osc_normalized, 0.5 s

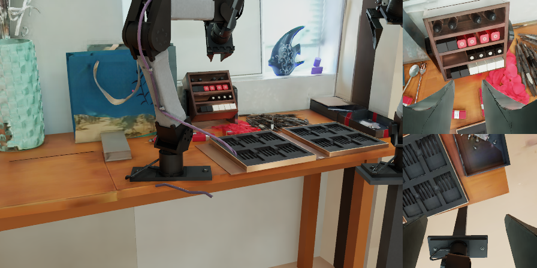R 273 -354 304, 48 0 -87, -2 -100 -1, 87. L 320 174 264, 90 9 -44, 10 -99 0, 29. Camera -1015 268 444, 95 -3 -31, -4 -100 0

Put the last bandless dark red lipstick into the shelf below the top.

[0.000, 0.000, 0.000, 0.000, 0.000, 0.000, -1.00, 0.004, -0.001, -0.001, 0.000, 0.000, 0.000, 0.35]
